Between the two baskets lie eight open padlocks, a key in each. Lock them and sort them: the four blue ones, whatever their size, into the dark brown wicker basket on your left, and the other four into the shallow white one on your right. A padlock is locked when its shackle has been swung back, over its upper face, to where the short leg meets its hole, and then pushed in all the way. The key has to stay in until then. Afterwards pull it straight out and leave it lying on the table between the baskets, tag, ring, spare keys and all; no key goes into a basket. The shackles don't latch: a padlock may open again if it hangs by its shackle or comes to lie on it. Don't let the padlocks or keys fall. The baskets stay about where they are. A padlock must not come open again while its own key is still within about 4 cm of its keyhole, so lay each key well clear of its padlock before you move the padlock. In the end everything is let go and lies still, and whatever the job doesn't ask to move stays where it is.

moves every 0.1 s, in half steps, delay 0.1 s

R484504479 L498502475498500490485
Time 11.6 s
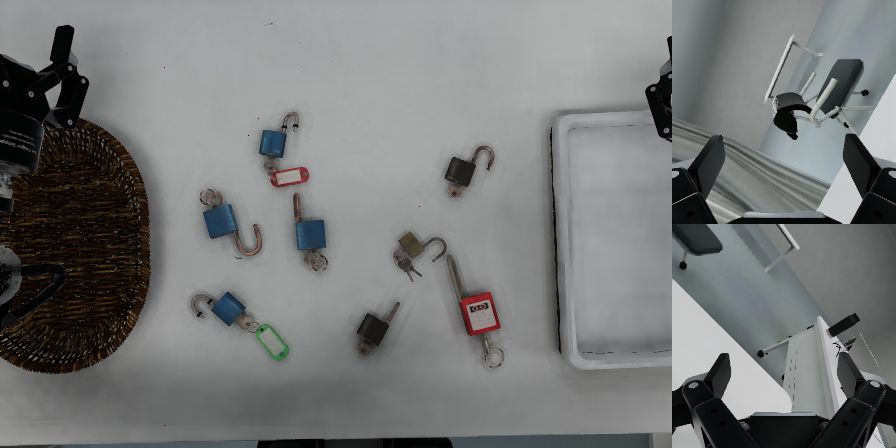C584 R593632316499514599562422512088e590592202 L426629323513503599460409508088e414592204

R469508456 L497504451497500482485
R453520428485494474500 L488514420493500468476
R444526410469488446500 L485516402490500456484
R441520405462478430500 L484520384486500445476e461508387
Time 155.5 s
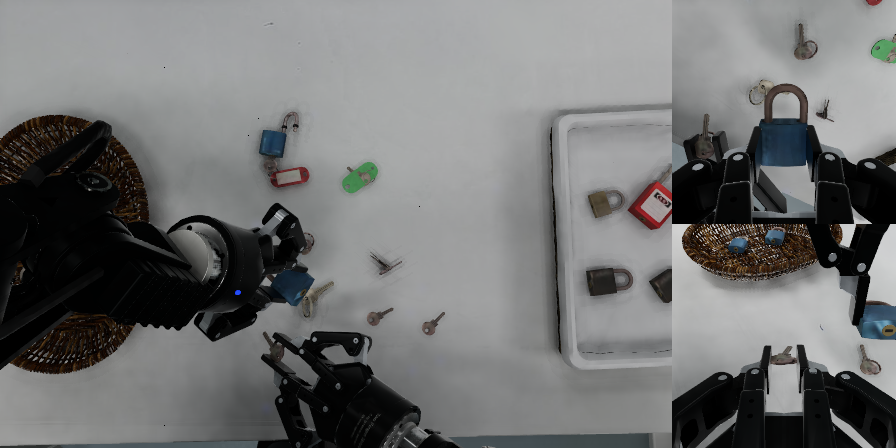C584 R482657234426549546549493587023e583601191 L488650252535593493441516421035e444536234

R454558519488492495490
R474552512493494496490
R484540507496496499490
R495524503496498499518
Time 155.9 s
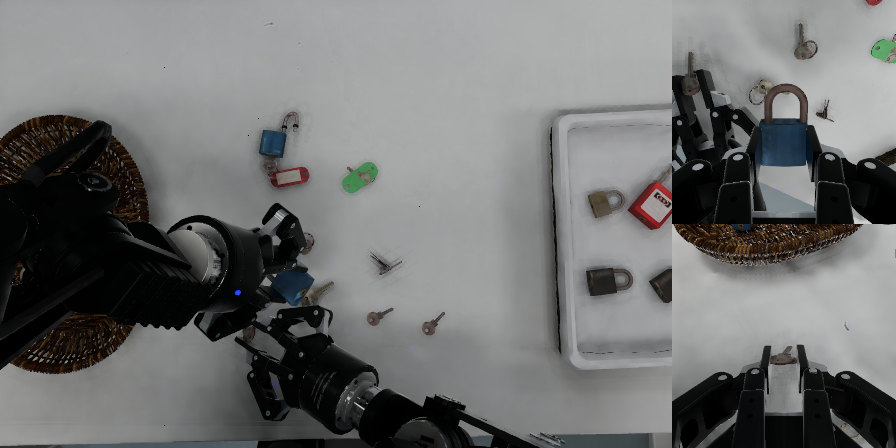C584 R472670238425555536543499590023e569603196 L488650252535593493441516421035e444536234

R500508500498500499518
R500500500500500500514
hold
hold
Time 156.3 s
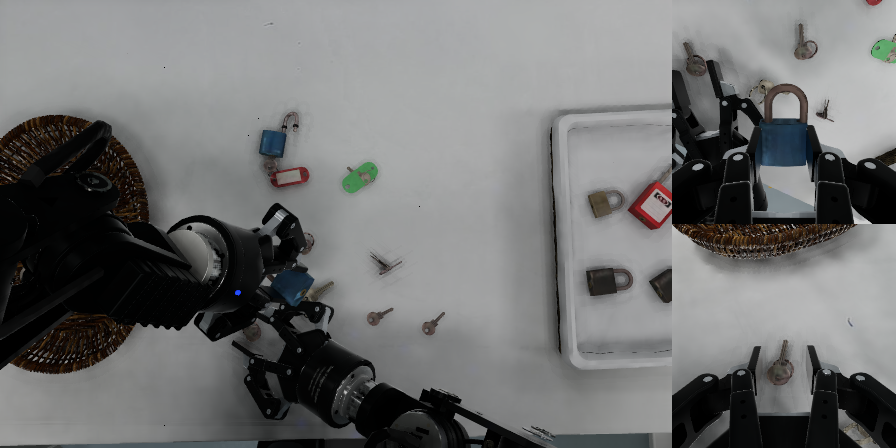C584 R472672239425556536543499590040e567604196 L488650252535593493441516421035e444536234

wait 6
R507480498503502500500 L472500500502498504490
R514458496506504502500 L442500501501496508490
R534446502512510505500 L411500504501492514490
R554442510515514504500 L397500503502490517490
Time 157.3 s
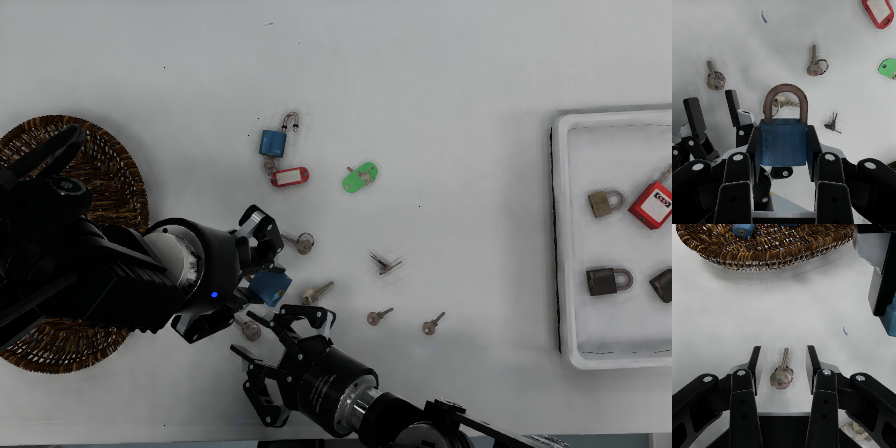C584 R473666238425553539545497589040e571603195 L480651252531595494442514420035e441534233

R577450522519516505487 L388498504502488520490
R594458533522520508487 L385498504503488521490
R604468537521520507478 L382498504505488522490
R600468536519518505485 L382500504507486524490e494482492
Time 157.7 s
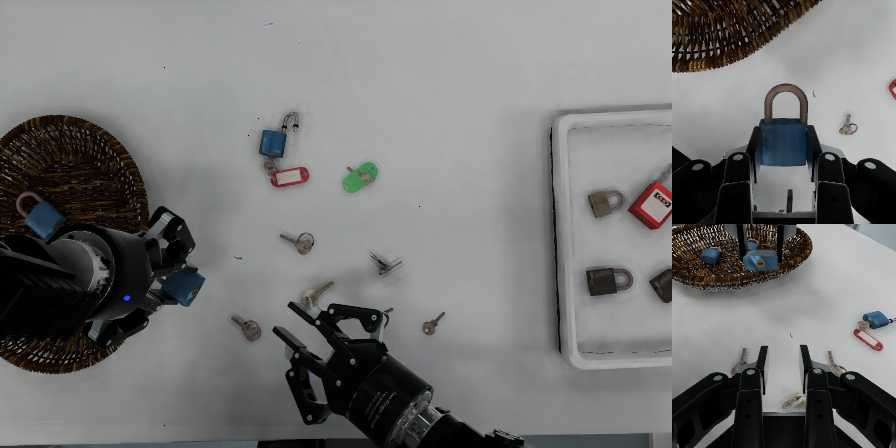C584 R488655243428542555555488582025e584601191 L456651252516599497446506416035e435530231

R585474531514516501478 L385506504505486522490e498492496
R568480525510510500485 L389514502505490522490
R535488514504506501495 L417544504506490518490
R513498506 L443572500503490515490
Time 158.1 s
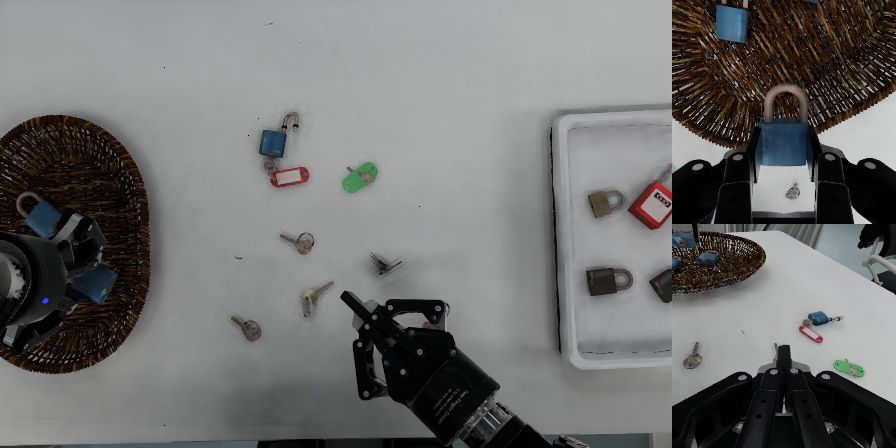C584 R503650248432535565563482576000e593597187 L433653253500600503454502412035e433530231

L474580494500496510490
L495576493
L502560494
L501548493e518546507
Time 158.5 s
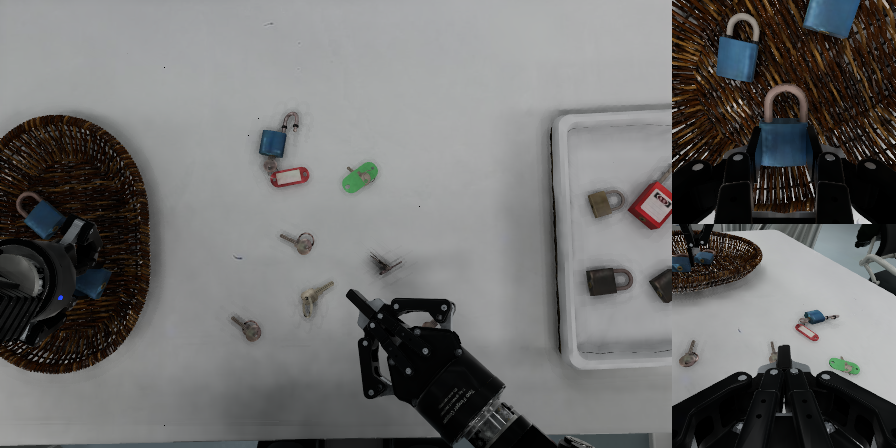C584 R504650248433535565563482575000e594596187 L427667254494600504456501410035e434542234

L503526497500498500514e516526506
L504510495499500502514
L501504498500500500512
L501502498
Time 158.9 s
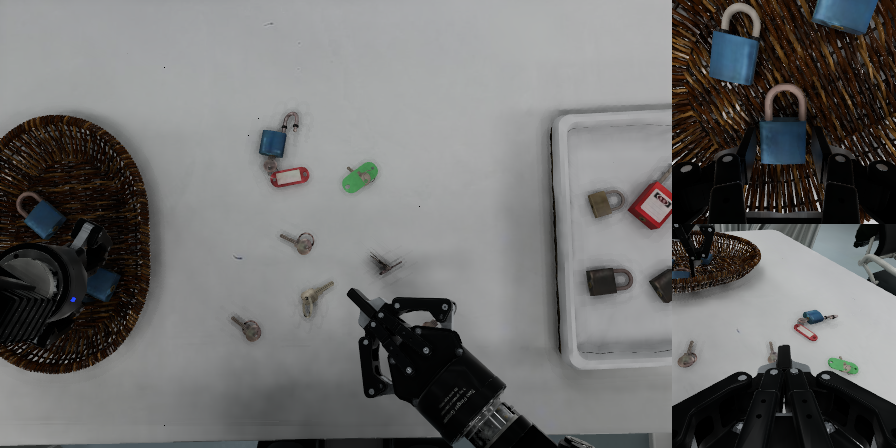C584 R504650249433535565563481575000e594596187 L427672253493600504457500410045e435547234

hold
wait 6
L502474501
L502446501
L510416513508476496500
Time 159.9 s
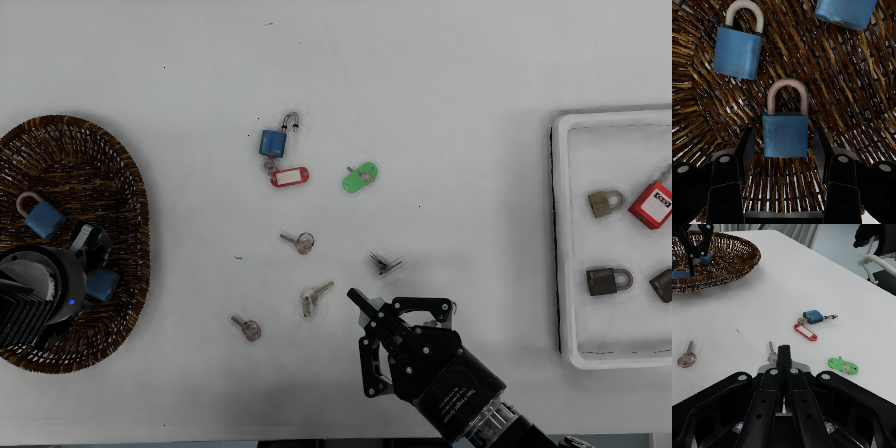C584 R504650249433535565563481575000e594596187 L428669252494600503457500410048e435544234

L521400522515454494500
L557428550520432488500
L591464575525416482500
L597490574523410478500
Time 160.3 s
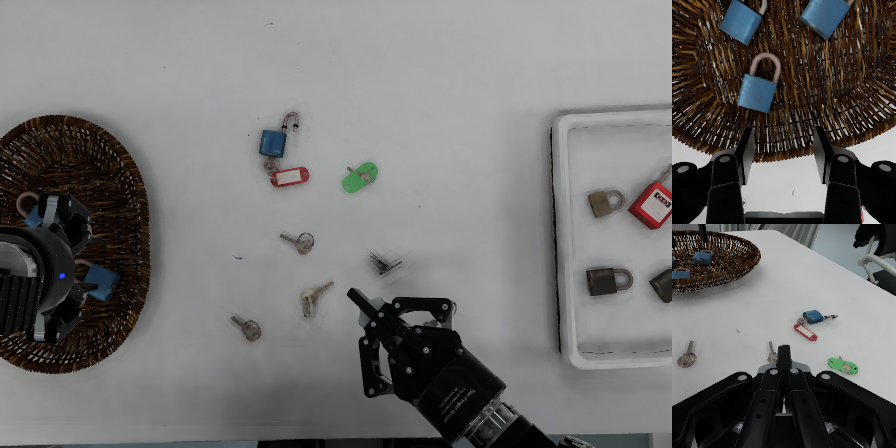C584 R504650249433535565563481575000e594596187 L436654260497599513497513401048e433531231

L590502566520410475500
L589506562519412471500
L590506561517412470500
L593506563515414466500
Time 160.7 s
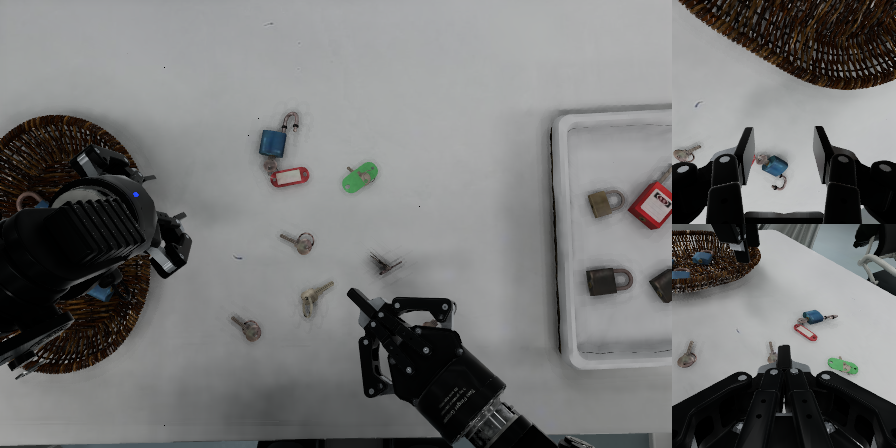C584 R504650249433535565563481575000e594596187 L453653274502596528557522421048e433535232

L603504564513418462500
L594510559510434466500
L586518556507450472500
L553536536504472485500
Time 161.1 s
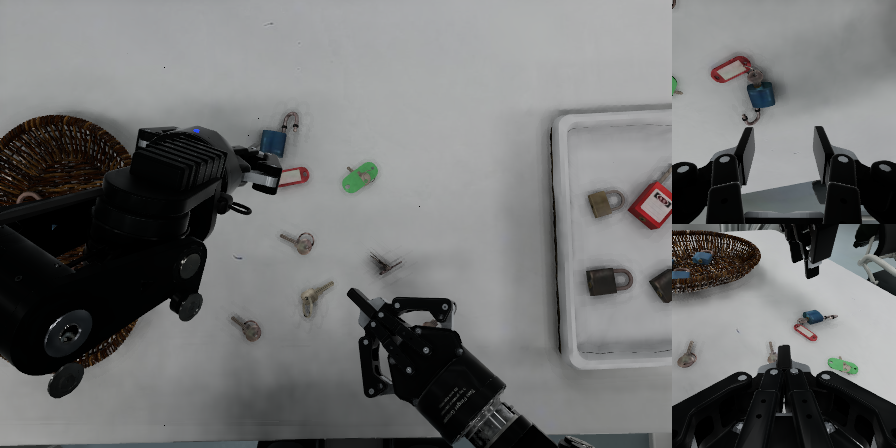C584 R504650249433535565563481575000e594596187 L472653289506591540595507471048e439547235

L527552514501492496500
L511536499e508540496
L507514495e497518497
L503504497
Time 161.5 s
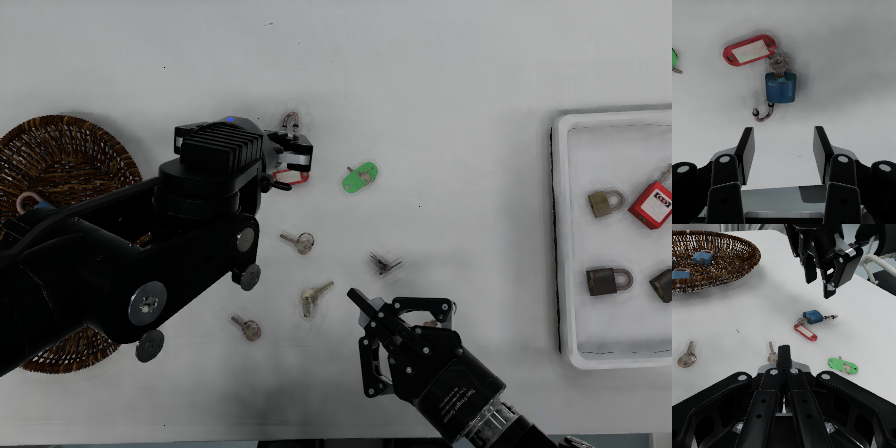C584 R504650249433535565563481575000e594596187 L479659295506590543599502483048e445557235

hold
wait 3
L500520503
L501540506
L504556501
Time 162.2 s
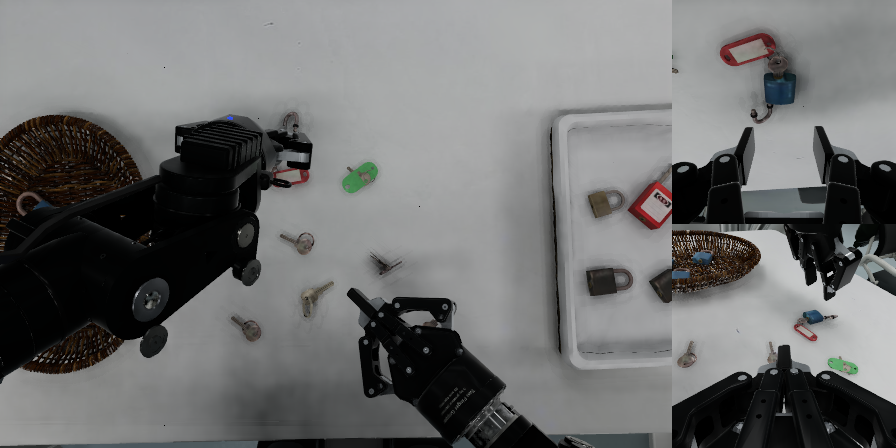C584 R504650249433535565563481575000e594596187 L479662296506590544599501484048e446560235

L506562502
L506550499
L507538495
L505524497e503530490
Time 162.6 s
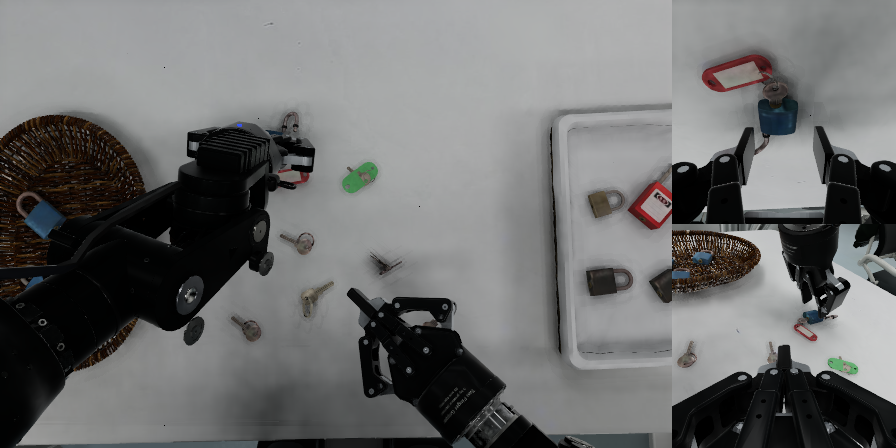C584 R504650249433535565563481575000e594596187 L479672297506590543599501484048e450570232

L505516497e498524490
L502510494498500499460
L503504497498500499460
L504502498498500499466
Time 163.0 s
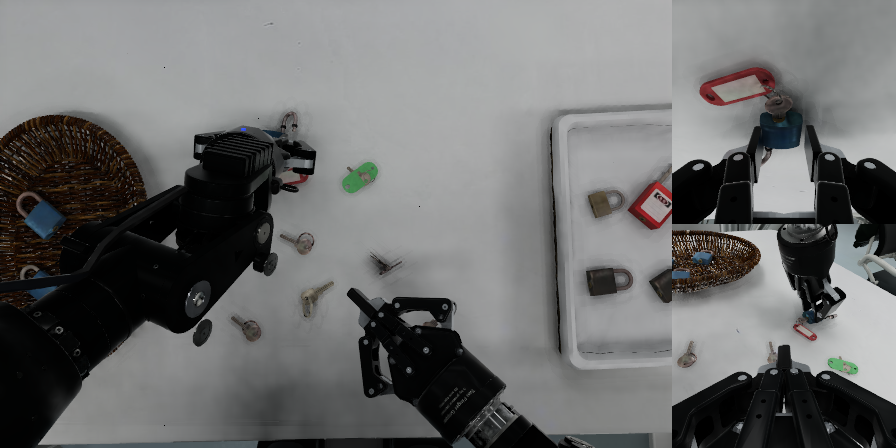C584 R504650249433535565563481575000e594596187 L480674297506590543599501483032e450574231

L503502500500500500471
L504502498500500500471
L505502497500500500471
L504500498
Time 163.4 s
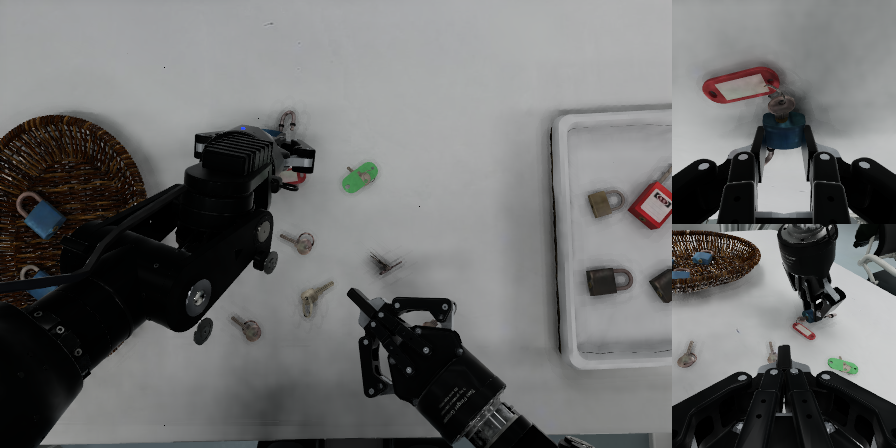C584 R504650249433535565563481575000e594596187 L479674297506590543599501484030e450574231

L503500497
hold
hold
L500474500500502500490
